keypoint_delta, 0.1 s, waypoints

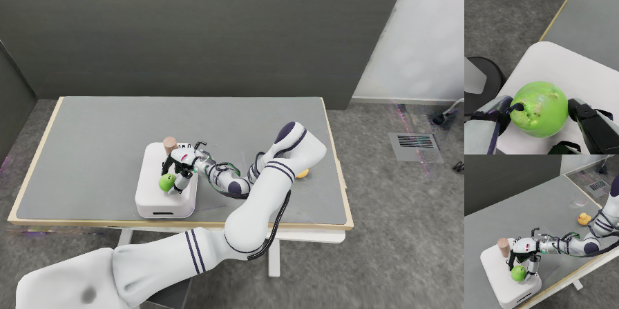R -211 880 481, -56 78 -28, -46 -1 89, 56, tips 29 29 154, 30 112 160, 2 70 89, -17 70 84, -36 71 81. Camera 1003, 0 83 56, 100 0 0

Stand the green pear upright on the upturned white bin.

R500499500511500480490500521t501495500i501503500
